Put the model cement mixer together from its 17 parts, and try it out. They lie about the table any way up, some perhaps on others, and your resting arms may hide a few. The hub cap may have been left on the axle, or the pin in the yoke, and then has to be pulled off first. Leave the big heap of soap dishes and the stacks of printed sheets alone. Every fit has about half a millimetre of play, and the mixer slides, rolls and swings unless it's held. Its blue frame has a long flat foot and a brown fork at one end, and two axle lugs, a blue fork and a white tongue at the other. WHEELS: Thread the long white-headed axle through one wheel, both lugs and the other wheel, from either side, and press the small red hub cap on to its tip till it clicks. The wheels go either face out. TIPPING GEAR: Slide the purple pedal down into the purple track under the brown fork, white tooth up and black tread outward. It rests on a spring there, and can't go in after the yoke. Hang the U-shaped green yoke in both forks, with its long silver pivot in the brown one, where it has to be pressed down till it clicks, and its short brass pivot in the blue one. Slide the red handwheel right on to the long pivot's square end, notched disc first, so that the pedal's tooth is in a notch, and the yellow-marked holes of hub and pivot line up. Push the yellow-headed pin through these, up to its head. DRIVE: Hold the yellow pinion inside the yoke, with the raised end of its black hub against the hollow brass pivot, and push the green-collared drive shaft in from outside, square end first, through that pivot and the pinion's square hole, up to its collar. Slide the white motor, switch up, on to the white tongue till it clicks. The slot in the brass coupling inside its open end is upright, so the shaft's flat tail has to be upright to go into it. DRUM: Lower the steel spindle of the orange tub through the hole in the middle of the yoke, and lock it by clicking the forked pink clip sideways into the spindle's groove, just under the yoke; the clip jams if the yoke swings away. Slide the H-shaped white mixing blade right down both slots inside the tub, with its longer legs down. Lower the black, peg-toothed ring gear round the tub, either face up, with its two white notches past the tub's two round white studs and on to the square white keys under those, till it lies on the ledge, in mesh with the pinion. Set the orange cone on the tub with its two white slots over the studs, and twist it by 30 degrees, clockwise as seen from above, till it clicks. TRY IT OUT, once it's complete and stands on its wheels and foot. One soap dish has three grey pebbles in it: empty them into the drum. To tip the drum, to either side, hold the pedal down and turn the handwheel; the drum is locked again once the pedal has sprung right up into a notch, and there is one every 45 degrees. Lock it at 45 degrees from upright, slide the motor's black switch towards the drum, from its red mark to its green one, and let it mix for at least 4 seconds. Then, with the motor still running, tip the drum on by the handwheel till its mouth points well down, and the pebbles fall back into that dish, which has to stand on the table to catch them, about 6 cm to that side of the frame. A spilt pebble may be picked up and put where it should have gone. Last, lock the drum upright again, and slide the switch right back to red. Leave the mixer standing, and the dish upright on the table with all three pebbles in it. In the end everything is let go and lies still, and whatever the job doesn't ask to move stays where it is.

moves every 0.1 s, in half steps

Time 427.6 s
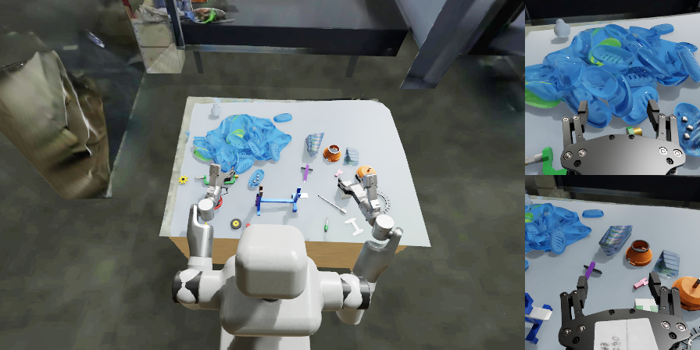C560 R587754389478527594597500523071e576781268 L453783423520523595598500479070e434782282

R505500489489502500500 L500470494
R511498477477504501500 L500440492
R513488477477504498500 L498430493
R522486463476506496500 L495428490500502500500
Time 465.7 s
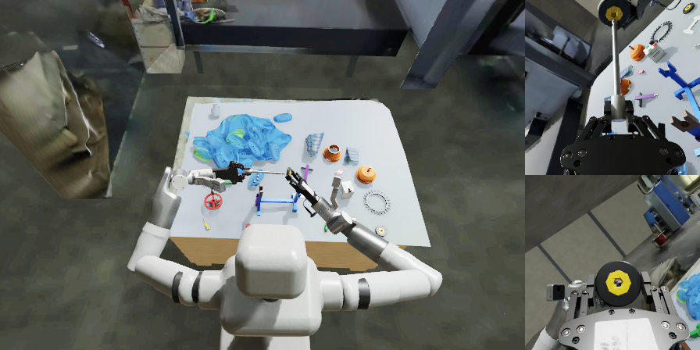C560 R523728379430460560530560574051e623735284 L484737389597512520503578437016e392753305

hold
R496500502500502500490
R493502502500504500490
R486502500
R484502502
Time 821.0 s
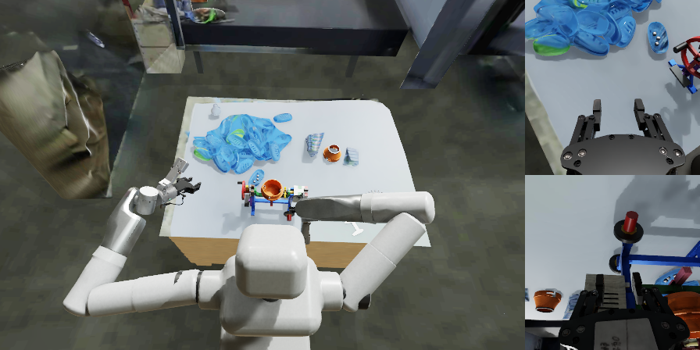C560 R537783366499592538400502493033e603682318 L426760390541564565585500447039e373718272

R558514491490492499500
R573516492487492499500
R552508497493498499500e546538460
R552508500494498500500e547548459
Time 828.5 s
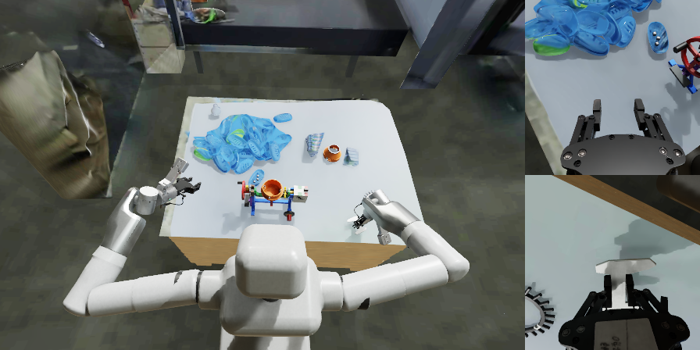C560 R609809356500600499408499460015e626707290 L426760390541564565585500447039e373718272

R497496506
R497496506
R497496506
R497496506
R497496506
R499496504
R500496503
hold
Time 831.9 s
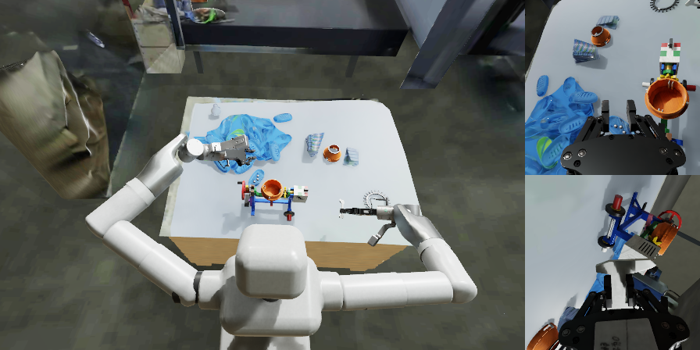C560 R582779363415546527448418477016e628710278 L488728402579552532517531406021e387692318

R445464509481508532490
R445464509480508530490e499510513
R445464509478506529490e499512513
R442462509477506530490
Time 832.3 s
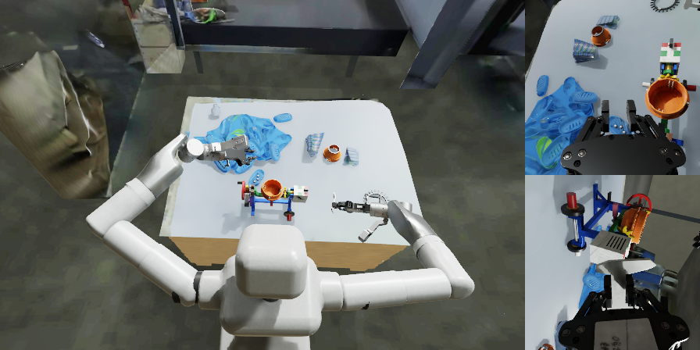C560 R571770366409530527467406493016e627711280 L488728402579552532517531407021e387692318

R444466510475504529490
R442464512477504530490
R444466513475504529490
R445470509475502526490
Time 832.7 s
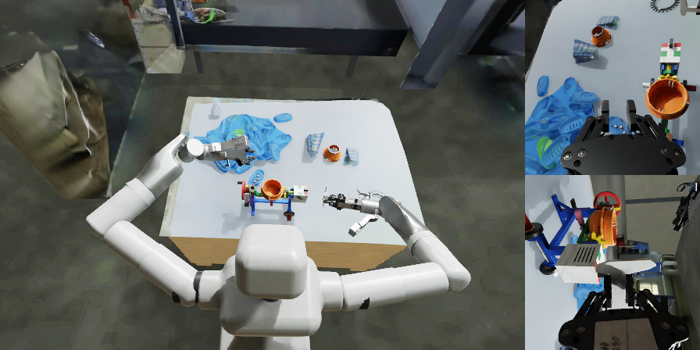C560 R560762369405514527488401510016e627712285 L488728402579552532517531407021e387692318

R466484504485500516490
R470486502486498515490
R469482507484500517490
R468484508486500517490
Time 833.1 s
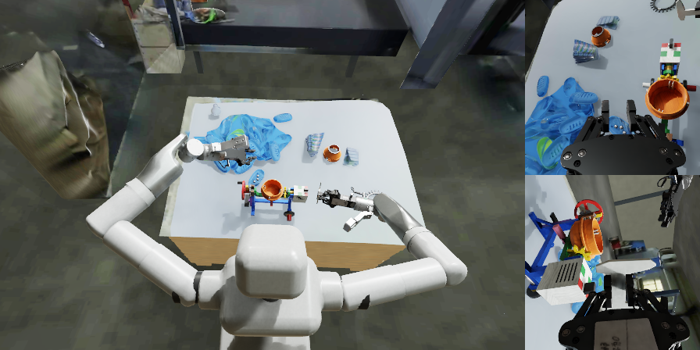C560 R554758371404505527501402521016e626712289 L488728402579552532517531407021e387692318

R479494502490500510490
R482494502492500509490
R483492503492500509490
R482492502492498509490
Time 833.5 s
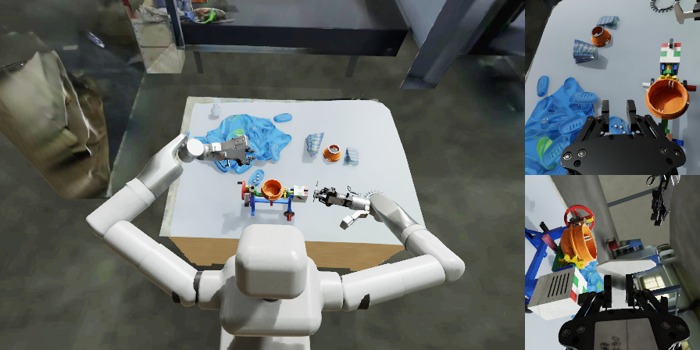C560 R550756372404500527508404526016e625712291 L488728402579552532517531407021e387692318

R484494502493498507490
R487494502495500506490
R487496502495500506490
R487494502493500507490
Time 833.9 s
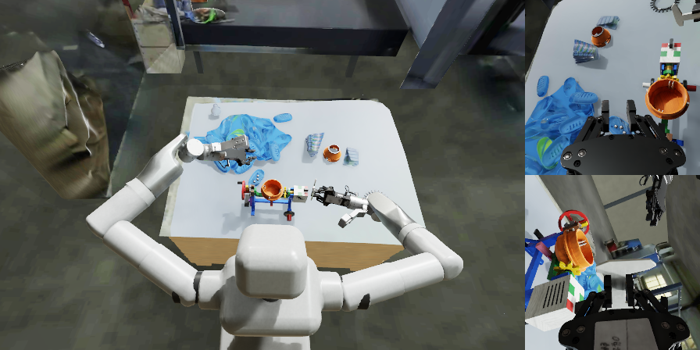C560 R548754373404496527512405530016e625712292 L488728402579552532517531407021e387692318

R487496502495500506490
R493500499
hold
hold
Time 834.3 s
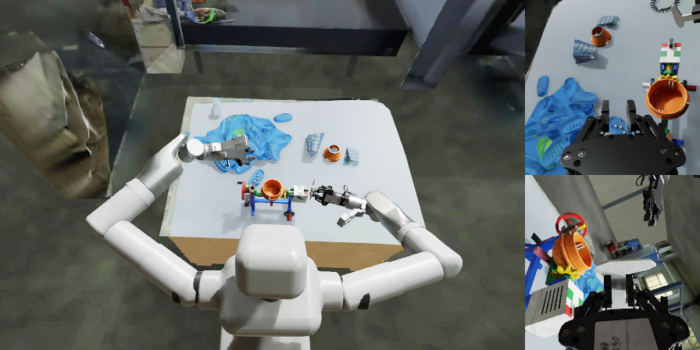C560 R547754373404495527514406532016e625712294 L488728402579552532517531407021e387692318

hold
R480488506489500512490
R462474514479500525490
R451472514475498529490
R454476514475498529490
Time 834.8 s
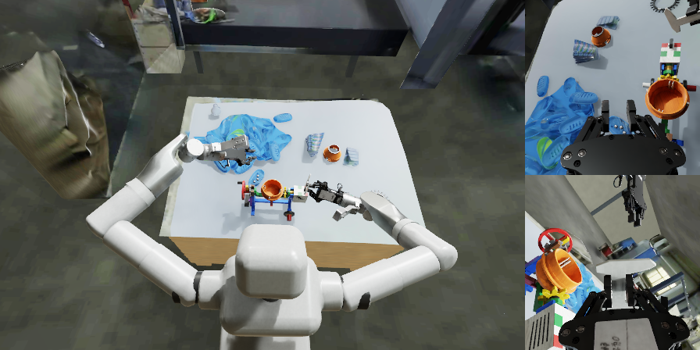C560 R541748376406482530530415544016e623712299 L488728402579552532517531407021e387692318

R457478514475498529490
R457478517477498530490
R458480515477498530490e487522529
R458482515477498530490e487526523
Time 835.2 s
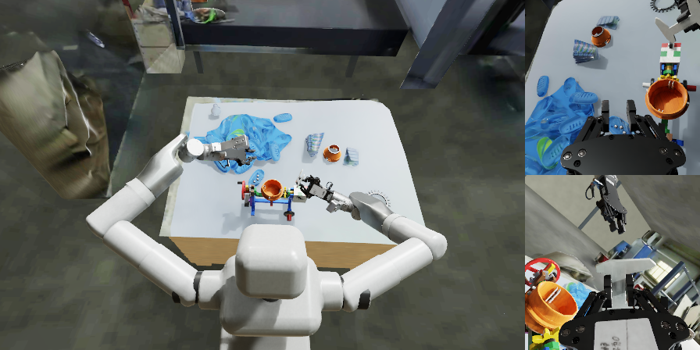C560 R533743381412468534547432556016e619714306 L488728402579552532517531407021e387692318

R464480515477500530490
R461482515477500530490
R464482515477500530490
R464484515477500530490
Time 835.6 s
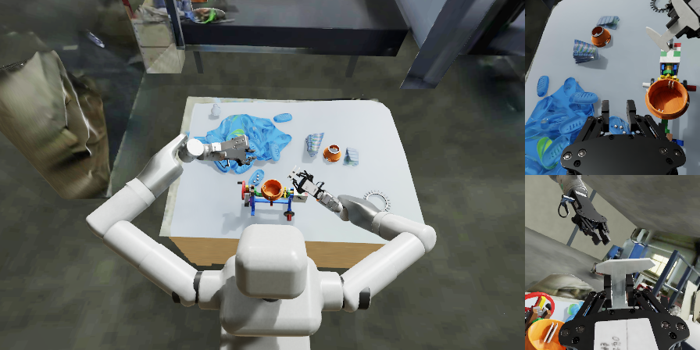C560 R526738385421455542561454565016e616717312 L488728402579552532517531407021e387692318

R466486515477502530490e484532517
R468488516477502530490e485538513
R472488518478504532490
R472488518478502532490
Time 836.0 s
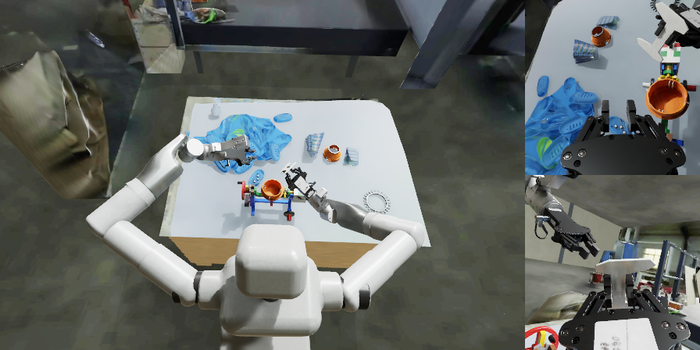C560 R521735389434446552570479568016e612723316 L488728402579552532517531407021e387692318

R475488518475502532490
R475488518477504530490e483542506
R475488518478506532490e486552500
R482492519477506533490
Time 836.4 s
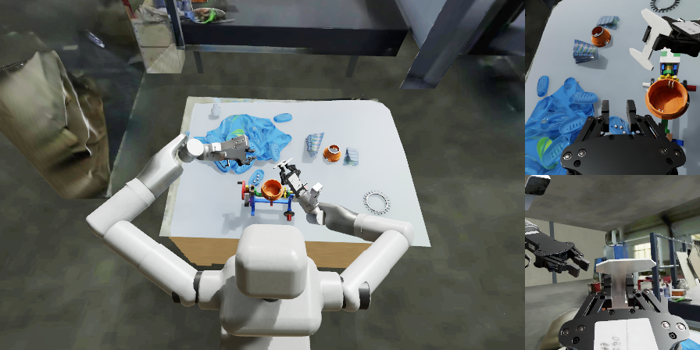C560 R517732394448443564574507566016e608730318 L488728402579552532517531407021e387692318

R482494519477506530490
R482492519477506530490e480546501
R482494519475506529490e480556492
R488496522474508530490
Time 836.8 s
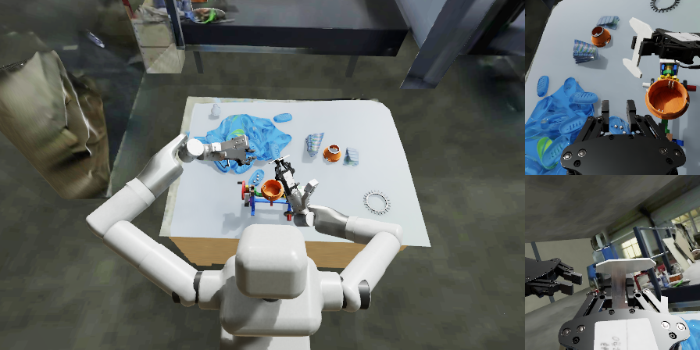C560 R514731399464445576574533559016e604738319 L488728402579552532517531407021e387692318

R491496521474508530490
R488496519477508530490e470550497
R490498510486504517490e481548485
R496502510485504516490
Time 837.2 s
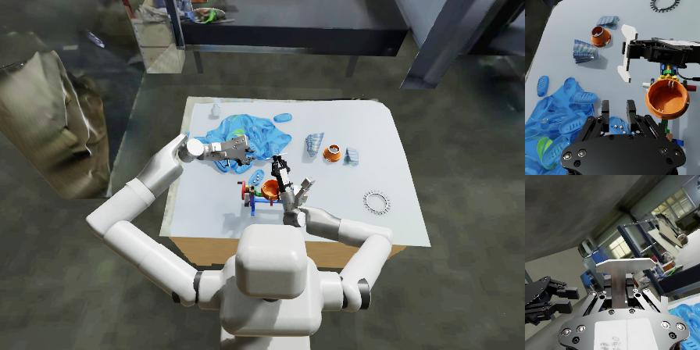C560 R513731402476452584569552550016e599745319 L488728402579552532517531407021e387692318

R500502514484506517490
R493496513485506519490e474538492
R495500511485506516490e474544487
R499504513484506517490
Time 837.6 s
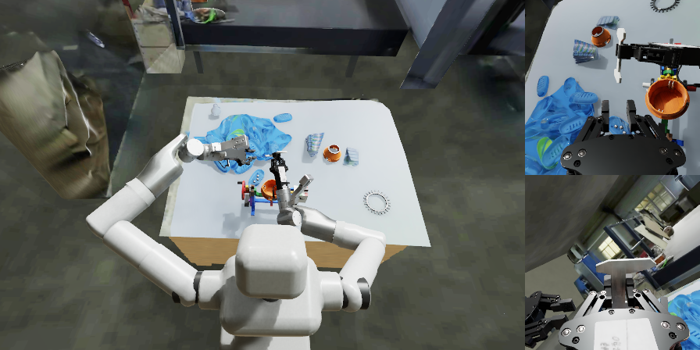C560 R512731405485459590564565540016e595751318 L488728402579552532517531407021e387692318

R499504513484506517490
R497500509489504512490
R497498503495502506490e488522489
Re494520486
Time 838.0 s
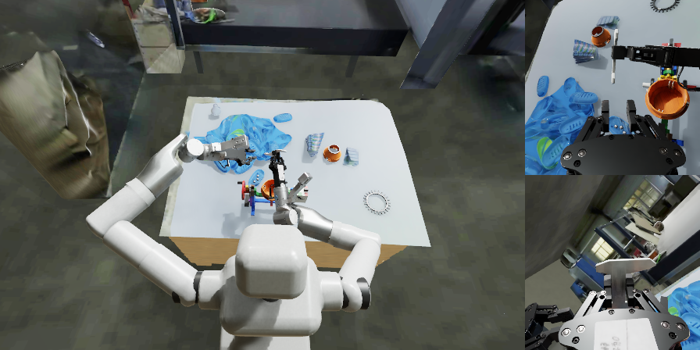C560 R512730407490464593561572534016e592754318 L488728402579552532517531407021e387692318

hold
hold
hold
hold
L520510511501504501500
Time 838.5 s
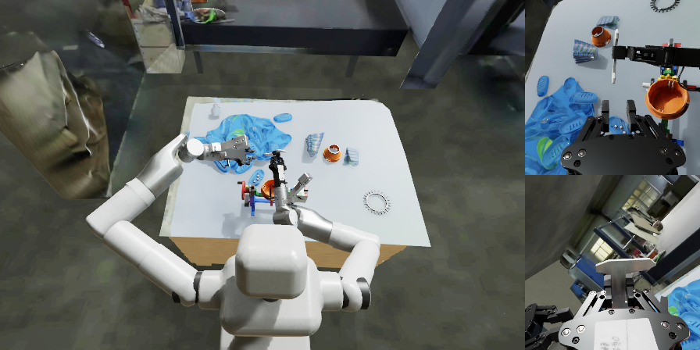C560 R512731407490465593561572534016e591755318 L489728402579552532517532407021e388692319

L535520519500506503500
L533522517500506503500
L526518513
L523518511
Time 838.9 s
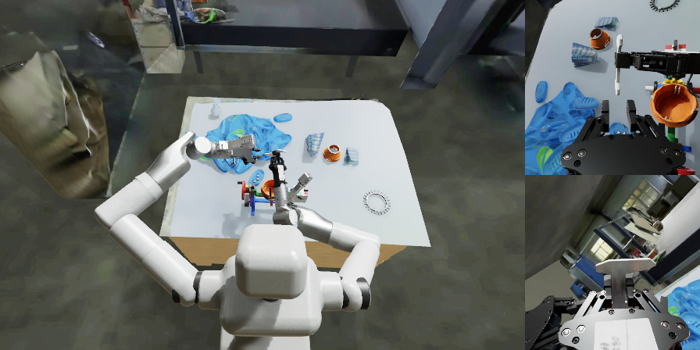C560 R512731407490465593560572534016e591755318 L495732405579553530514533406021e392692324

L524516506
L520514505
L517510505500502500500
L514508505
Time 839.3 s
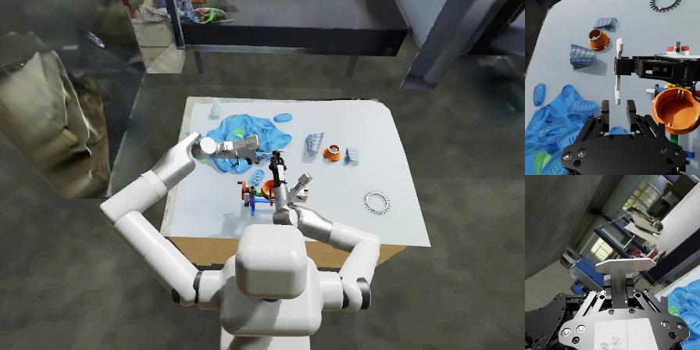C560 R512731407490465593560572534016e591755318 L498734406580553529513533406021e394692326

L511508505
L511508505
L509506503499500501495
L508504500499502501495
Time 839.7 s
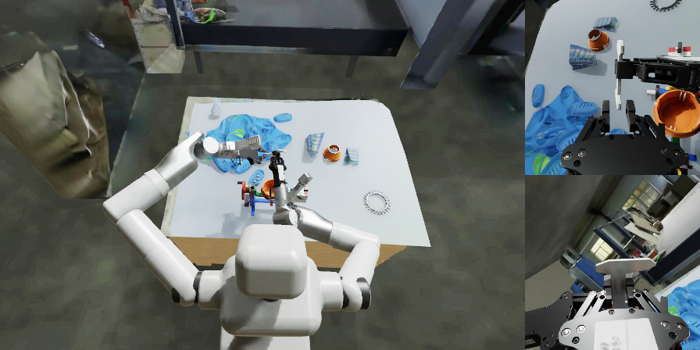C560 R512731407490465593560572534016e591755318 L500735407579553529513532406018e395693328

L506502500500502500495
L506502500500500500495
L503502500500500500495
L503502500500500500495
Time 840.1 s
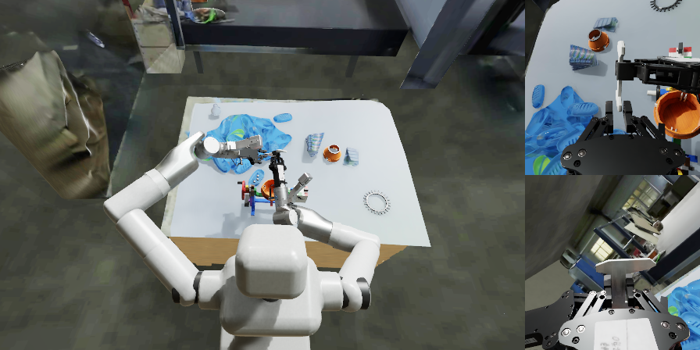C560 R512731407490465593560572534016e591755318 L500736408580553529513533406012e396693328

L503502500500500500495
L503500500500500500495
L501500499500500500495
hold
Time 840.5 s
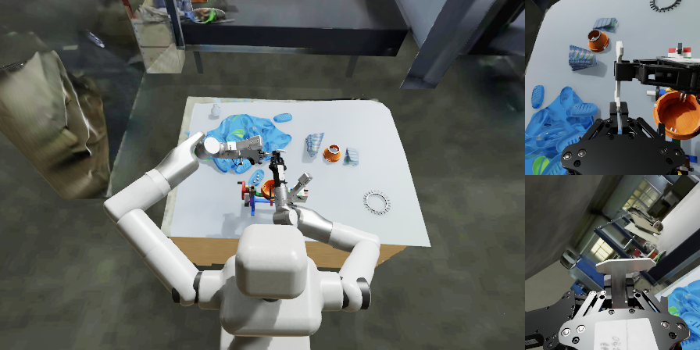C560 R512731407490464593560572534016e591755318 L500736407580553529512533406004e396693328

hold
hold
hold
L500500500500500500508
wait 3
R501502499500500500514
R500502497500500500510
R500502497500500500508
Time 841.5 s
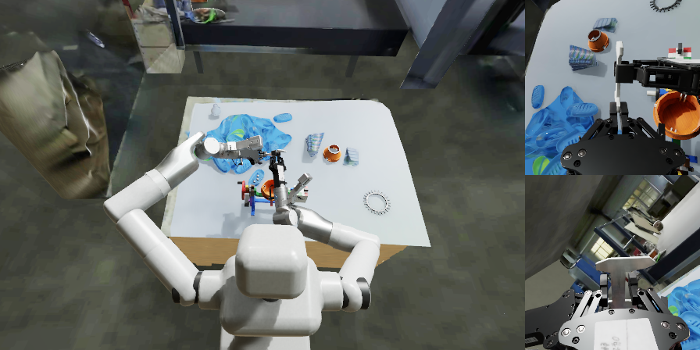C560 R512731406490465593561572534024e591755317 L500736407580553529513533406004e396693328

Re500508492
Re500508492
hold
hold
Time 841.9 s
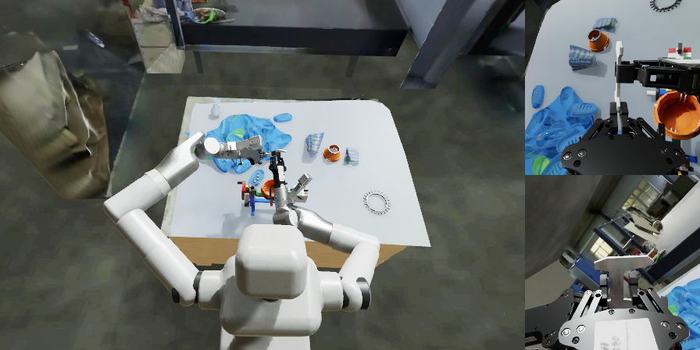C560 R512731406490465593561572534024e591756316 L500736407580553529513533406004e396693328

hold
hold
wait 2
R502508477
R506518453
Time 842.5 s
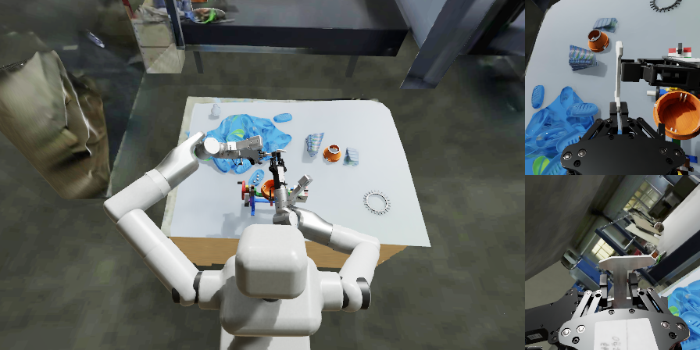C560 R512731403490464593561572534024e592757315 L500736407580553529513533406004e396693328

R524532446496496499500
R540536449491494497500e552508433
R533524468494498497500e535510445
R545524485492498500516
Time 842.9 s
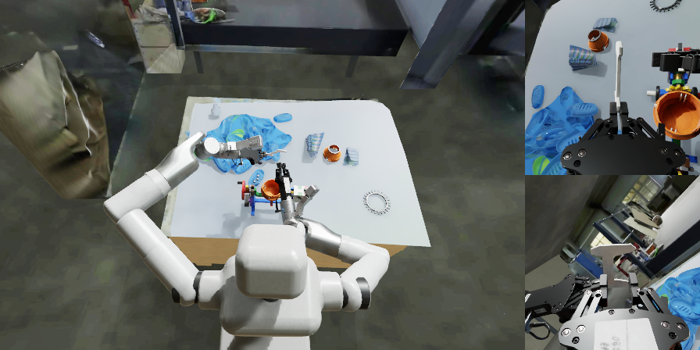C560 R518736395487468594560573534027e600758305 L500736407580553529513533406004e396693328

R561522494490494499516
R573520495491494497512
R572518494496496499500e555470439
R575520494494498500500e545478435
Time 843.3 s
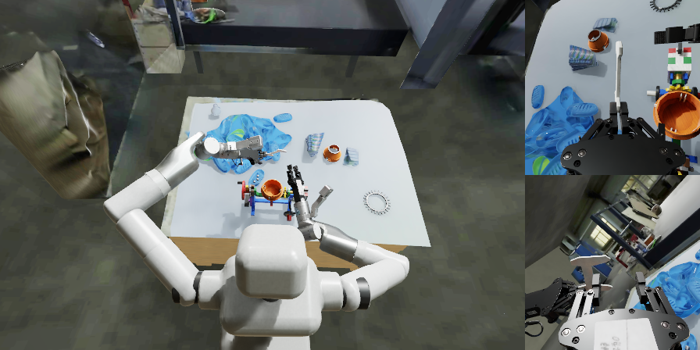C560 R530740394482472594558574533040e611751296 L500736407580553529513533406004e396693328

R576528495493500502500
R575522494
R576522495499502501500
R573522495
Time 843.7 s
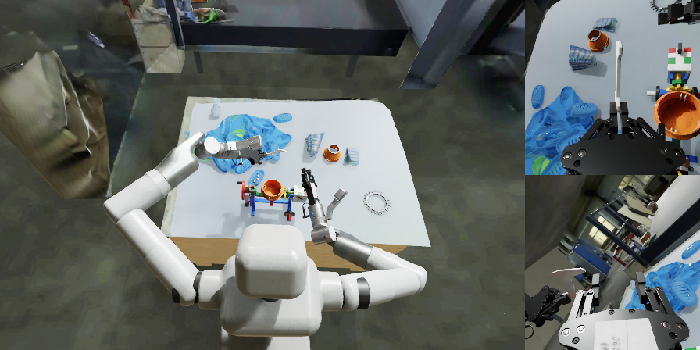C560 R544744393482474595556576532040e618744286 L500736407580553529513533406004e396693328

R575522494500504500500e520478450
R576522492e517480450
R576528492499506501500
R575526491501506499500
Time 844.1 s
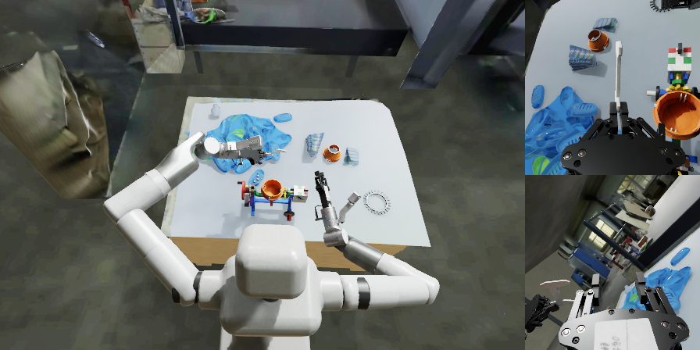C560 R558748391484472595556577532040e622739278 L500736407580553529513533406004e396693328

R575524488504506498500
R573526487504506498500
R572528485504506498500
R566526485504506496500
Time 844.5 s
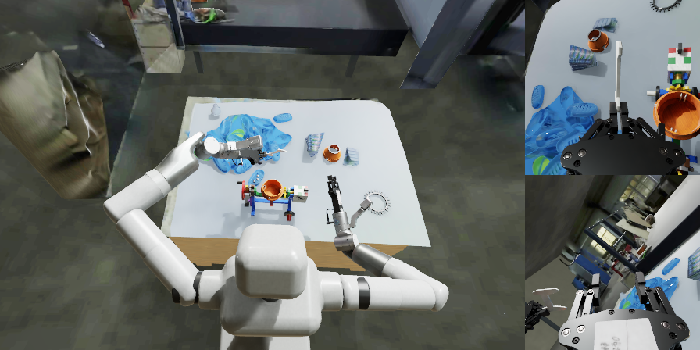C560 R571752388487469594557576533040e624735274 L500736407580553529513533406004e396693328

R558522486504506496500e501496473
R546518489e499502475
R538518489501504499500
R529516489
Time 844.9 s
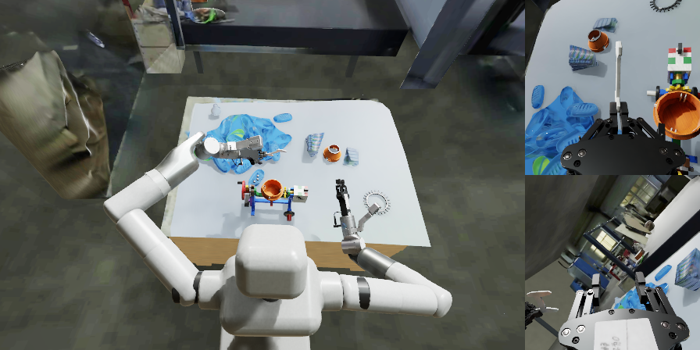C560 R579755386489466593558574534040e624734270 L500736407580553529513533406004e396693328

R525512494503504497500
R521510495
R518508495
R515506495
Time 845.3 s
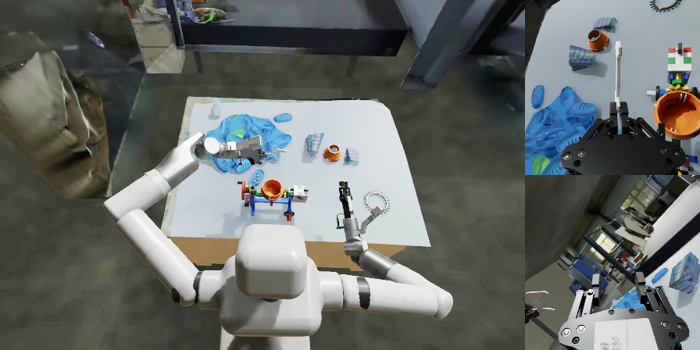C560 R583756384489465593559573534040e624734269 L500736407580553529513533406004e396693328

R515506495501502499500
R515508495e495510487
R514508497e495510487
R511506497
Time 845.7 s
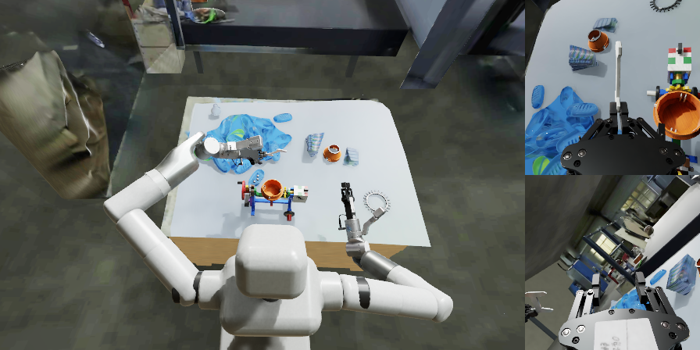C560 R585757383490464593560572534040e624735267 L500736407580553529513533406004e396693328

R506502500
hold
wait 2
L500504494495506514500
L500510489490512529500
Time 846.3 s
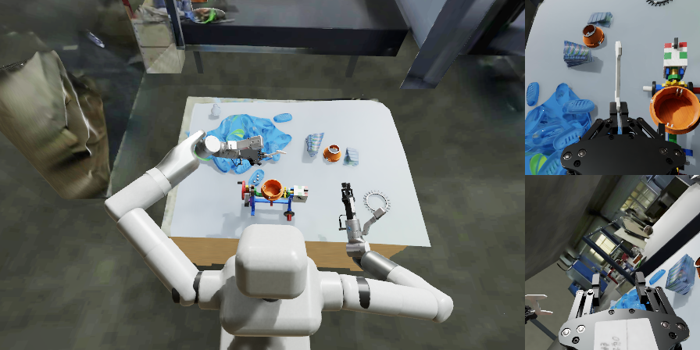C560 R585757383490465593560573534040e624735267 L500737406577559525508530405004e398691329

L504512484490514534500
L502518477490514534500
L502528469490514534500
L503532465490514534500
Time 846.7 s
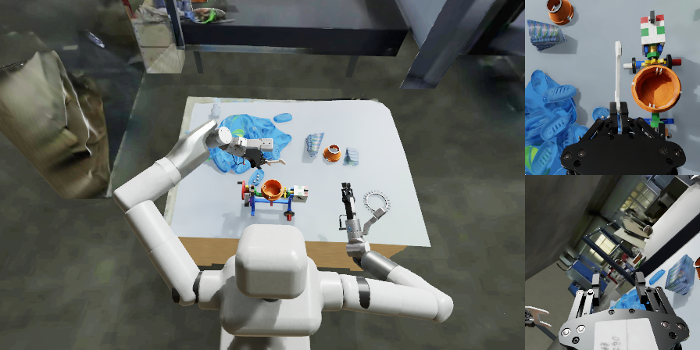C560 R585757383490465593560572534040e624735267 L500742401562577512492522403004e407684333

L503538462490514534500
L503538465491514533500
L502524477494508521500
L501522484493508519500
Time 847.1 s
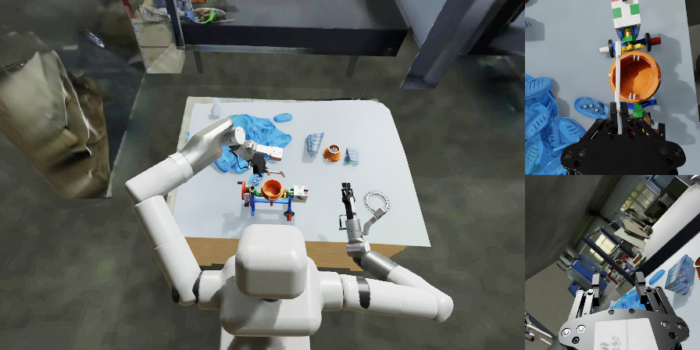C560 R585757383490465593560572534040e624735267 L500748394547588503480513403004e415679336

L498524484495508520500
L501526484495508520500
L500518489495506514500
L500516494496504513500
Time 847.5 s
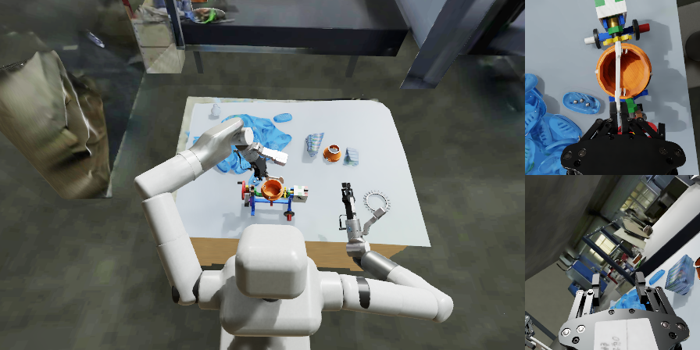C560 R585757383490465593560572534040e624735267 L500752392536593497474507404004e421678338

L498516496496504513500
L500516494496506513500
L500516497496506513500
L501518496496504513500
